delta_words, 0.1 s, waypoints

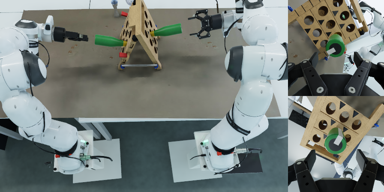R 227 927 792, -97 25 0, 13 48 -87, 80. L -314 932 726, 97 24 0, 21 -84 -50, 80. Camera 1160, -1 92 39, 100 2 0

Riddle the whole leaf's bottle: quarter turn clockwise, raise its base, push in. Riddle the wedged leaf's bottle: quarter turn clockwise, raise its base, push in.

R left 19 down 8 away 2 tipaway 0 close 1 L right 18 down 7 away 1 tipaway 0 open 1
